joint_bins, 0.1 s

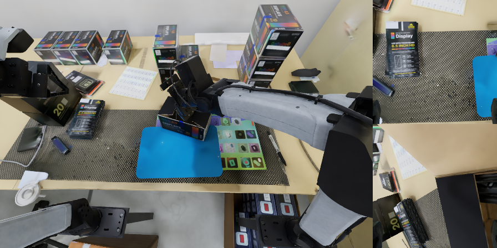R joints 43 114 85 -11 -7 84, 392 81 137, 47 60 -65, -40 -51 -76, 98. L joints 13 77 99 -85 6 12, 271 354 311, 47 -1 -88, 0 -100 1, 98. Camera 35 -4 563, 51 5 -86, 4 -100 -3

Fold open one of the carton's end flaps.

128 130 133 125 128 128 255 128 128 128 128 128 128 255
